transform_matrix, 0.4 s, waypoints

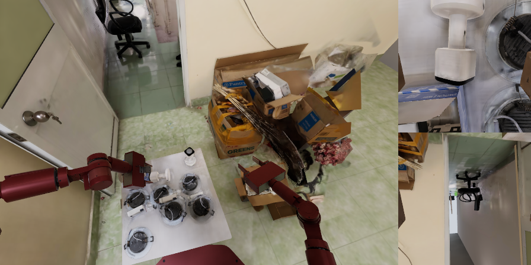R 586 -218 184, 78 43 -46, -46 89 4, 74. L 554 242 133, 18 -32 -93, -98 -16 -13, 70. Base. Camera 275 1 874, 57 0 -82, 0 -100 0
right matrix: -0.421 -0.462 0.780 0.586 -0.182 0.886 0.426 -0.218 -0.888 0.037 -0.458 0.184; gripper: 0.074
left matrix: 0.108 -0.978 0.181 0.554 -0.934 -0.162 -0.318 0.242 0.340 -0.135 -0.931 0.133; gripper: 0.070
base: 0.000 0.000 0.000

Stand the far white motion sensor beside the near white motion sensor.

right matrix: -0.426 -0.468 0.774 0.586 -0.180 0.883 0.434 -0.218 -0.887 0.046 -0.460 0.184
left matrix: 0.108 -0.978 0.181 0.546 -0.934 -0.162 -0.318 0.282 0.340 -0.135 -0.931 0.131
base: -0.005 -0.018 -0.039
